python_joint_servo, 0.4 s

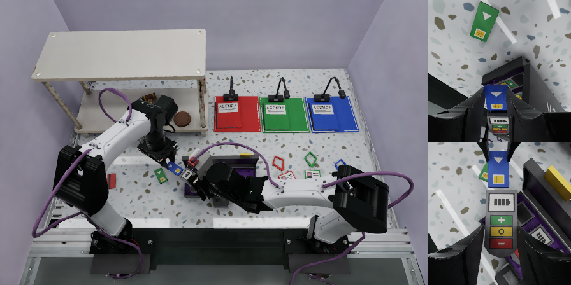R joints 72 85 42 14 14 8, 170 70 116, 51 72 -47, 81 -58 -2, 40. L joints -25 94 72 -71 -3 -80, 234 166 110, -1 6 -100, 81 -58 -5, 29. Camera -176 -5 964, 49 2 -87, 0 -100 -2
right.servo_j([1.253, 1.483, 0.732, 0.250, 0.251, 0.146])
right.gripper.move(0.040)
left.servo_j([-0.443, 1.632, 1.265, -1.240, -0.049, -1.393])
left.gripper.move(0.029)

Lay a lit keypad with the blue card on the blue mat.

right.gripper.move(0.000)
left.servo_j([-0.443, 1.641, 1.265, -1.234, -0.032, -1.397])
left.gripper.move(0.000)
